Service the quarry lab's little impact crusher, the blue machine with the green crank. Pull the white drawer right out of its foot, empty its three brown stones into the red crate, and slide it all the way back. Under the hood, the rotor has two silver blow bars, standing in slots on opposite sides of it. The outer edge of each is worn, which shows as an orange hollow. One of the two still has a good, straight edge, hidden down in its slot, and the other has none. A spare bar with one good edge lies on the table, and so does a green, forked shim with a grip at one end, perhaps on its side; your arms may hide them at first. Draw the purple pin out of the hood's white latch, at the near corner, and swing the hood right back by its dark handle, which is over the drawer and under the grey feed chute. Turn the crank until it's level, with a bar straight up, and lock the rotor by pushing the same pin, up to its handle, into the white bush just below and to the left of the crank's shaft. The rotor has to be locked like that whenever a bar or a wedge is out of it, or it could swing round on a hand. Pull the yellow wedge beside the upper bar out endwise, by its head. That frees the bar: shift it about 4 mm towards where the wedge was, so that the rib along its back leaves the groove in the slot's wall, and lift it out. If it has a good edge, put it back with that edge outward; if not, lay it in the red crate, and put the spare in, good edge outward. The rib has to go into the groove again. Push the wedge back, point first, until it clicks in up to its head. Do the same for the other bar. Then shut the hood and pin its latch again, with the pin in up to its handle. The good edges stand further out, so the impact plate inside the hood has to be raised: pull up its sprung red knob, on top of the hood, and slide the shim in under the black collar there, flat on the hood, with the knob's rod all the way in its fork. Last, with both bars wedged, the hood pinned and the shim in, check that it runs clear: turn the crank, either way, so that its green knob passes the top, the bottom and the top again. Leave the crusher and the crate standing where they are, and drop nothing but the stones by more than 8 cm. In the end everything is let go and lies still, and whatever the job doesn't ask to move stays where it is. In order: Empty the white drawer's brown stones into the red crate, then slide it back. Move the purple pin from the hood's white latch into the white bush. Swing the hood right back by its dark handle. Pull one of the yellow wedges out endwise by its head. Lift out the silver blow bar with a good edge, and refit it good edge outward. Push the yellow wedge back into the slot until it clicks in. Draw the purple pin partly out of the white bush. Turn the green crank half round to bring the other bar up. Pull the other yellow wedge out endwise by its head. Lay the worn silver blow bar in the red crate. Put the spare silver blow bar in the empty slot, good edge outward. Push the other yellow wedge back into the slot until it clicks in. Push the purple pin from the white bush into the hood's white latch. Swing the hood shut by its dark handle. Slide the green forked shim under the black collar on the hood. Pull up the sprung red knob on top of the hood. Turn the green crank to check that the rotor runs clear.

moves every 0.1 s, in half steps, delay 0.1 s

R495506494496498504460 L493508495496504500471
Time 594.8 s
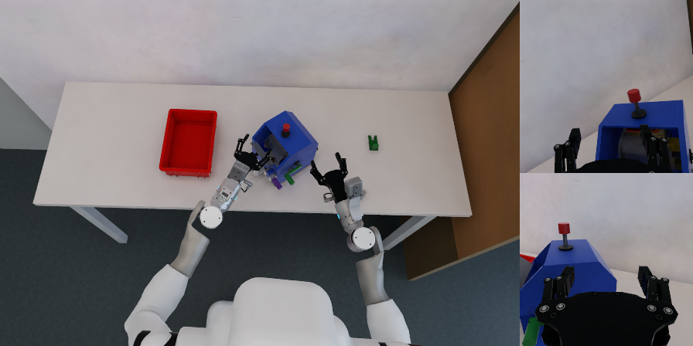C566 R550760388467496594405503468073e591768247 L502753397550493586585523453072e428764270

R493510489493496509460 L487516489492510501471
R483522471481488518470 L468536477484520499482
R474530460474484526488 L453552466476528500500
R472538450469482533500 L438564461472532502500
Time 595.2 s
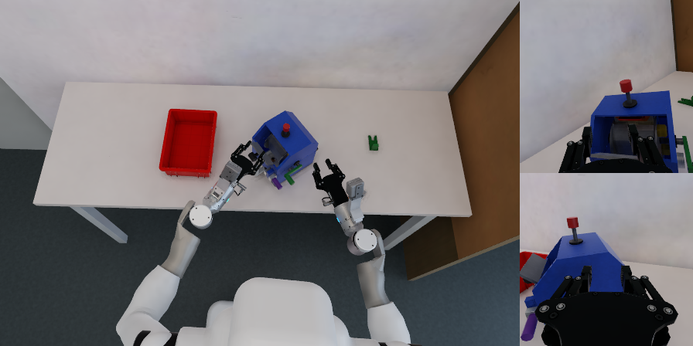C566 R547764383460503592409487461031e591768244 L498759392562502578577516438044e422761269

R467544445463478537500 L434570458468536501500
R467544443463478537500 L441584467472532502500
R469542445463478537500 L450594476478526502500
R469544447465480537500 L477608492486514501500
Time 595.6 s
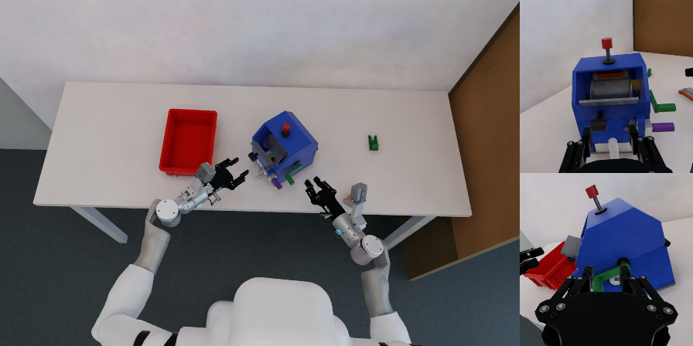C566 R539773371443513581425451455030e590768239 L488775384580515558559502419044e414757269

R470544450467482535500 L497620506494504503500
R459548471474486524500 L530598517
R449546494485492513500 L545570530
R434542522493496507500 L545532530
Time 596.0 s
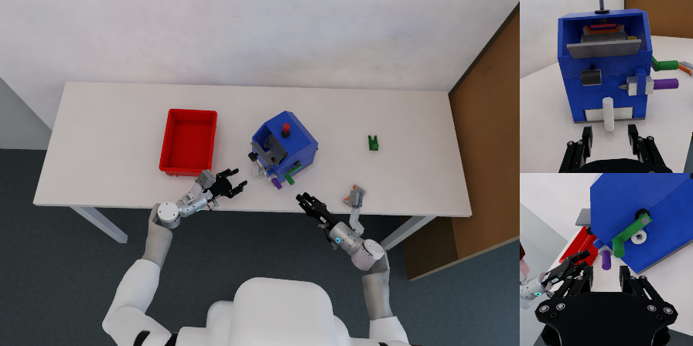C566 R531783365433516573440430460030e587769239 L491795388581517557557501418044e419758275

R427540541 L536514525
R447524541 L517502515
R469510531 L507500505
R490502519
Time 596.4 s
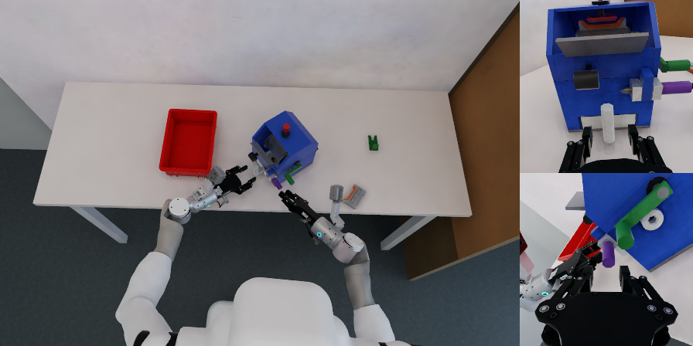C566 R520789371432516572441429460030e582771245 L496796390581517556557500418044e425759279

R497500508
hold
hold
hold
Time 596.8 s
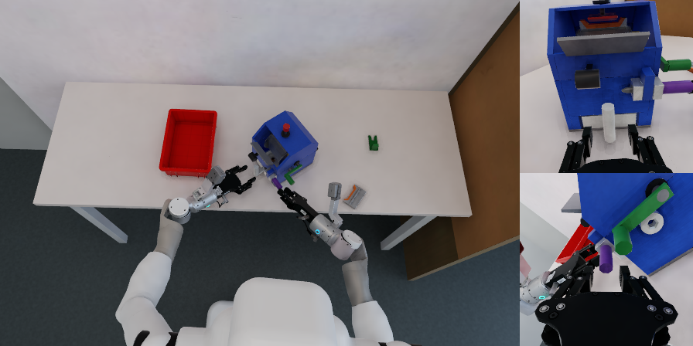C566 R520789372432516572441429460030e581771247 L495796391581517556557501418044e426759280

L513502509
L526506518
L532504523
L532506525
L519502514
